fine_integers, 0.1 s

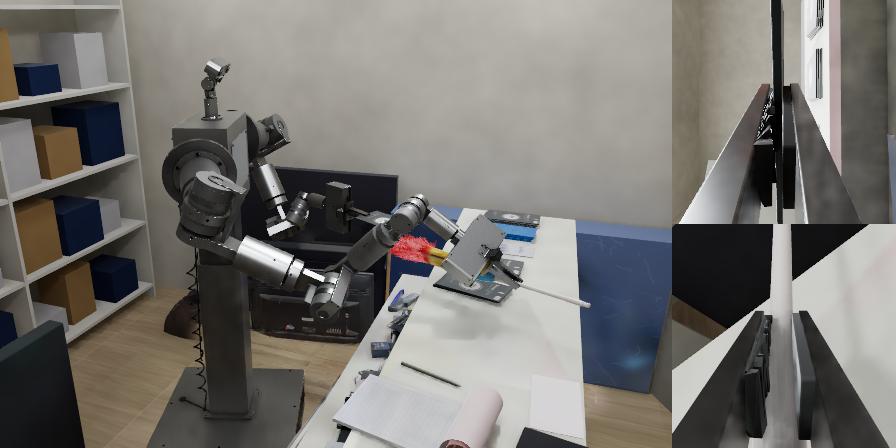R 866 -635 436, 79 -29 -54, -57 -67 -48, 9. L 510 -68 402, 74 -68 0, 0 0 -100, 3. Base. Camera 486 -1938 1054, -4 94 -34, 100 4 0
86578,-63484,43585,-23613,12205,-14371,915,50980,-6768,40178,-7577,17310,-17344,266,0,0,0

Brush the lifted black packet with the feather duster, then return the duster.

87489,-67744,41834,-25238,12018,-14114,0,50989,-6766,40162,-7565,17304,-17351,0,-2,0,-1
